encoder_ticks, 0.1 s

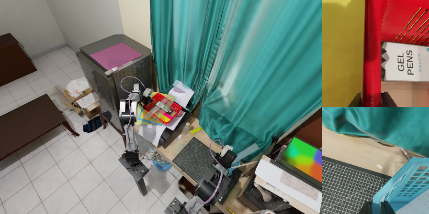R joints 0 102 46 13 -10 -15, 440 -191 211, 73 17 -67, 30 -95 9, 5. L joints 43 115 81 -24 35 22, 415 483 258, 71 -11 -69, 8 -97 24, 10. Camera -160 -187 1264, 45 44 -78, 69 -72 0
2049,3210,2577,2196,1938,1873,5,2543,3357,2972,1775,2447,2304,10

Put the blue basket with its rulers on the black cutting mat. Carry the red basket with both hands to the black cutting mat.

2020,3268,2554,2300,1876,1837,0,2538,3363,2966,1784,2427,2304,0
